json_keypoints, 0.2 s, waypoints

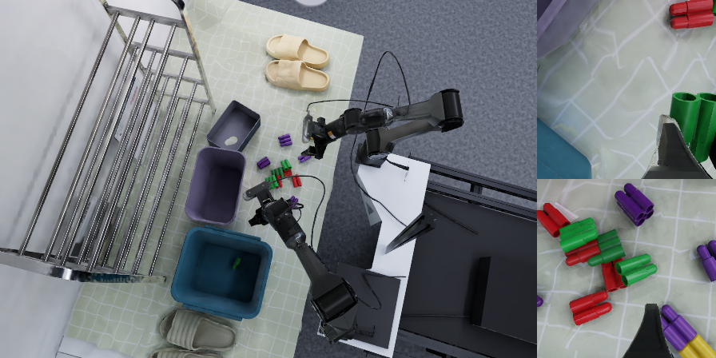R 227 -237 117, 53 14 -84, 16 -98 -7, 58. L 291 22 129, 15 -13 -98, -73 -69 -2, 27. Camera 239 219 1309, 6 -25 -97, -97 -26 0
{"right": {"points": [163.4, -253.7, 217.4, 220.7, -198.3, 119.6, 233.2, -274.9, 114.5]}, "left": {"points": [273.2, 38.0, 246.4, 273.8, 5.6, 128.4, 308.3, 38.1, 129.2]}}

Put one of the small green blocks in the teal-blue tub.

{"right": {"points": [225.7, -193.3, 235.5, 250.9, -138.5, 124.6, 279.1, -211.7, 122.6]}, "left": {"points": [286.4, 104.3, 290.4, 309.0, 78.5, 174.9, 325.4, 90.6, 177.2]}}
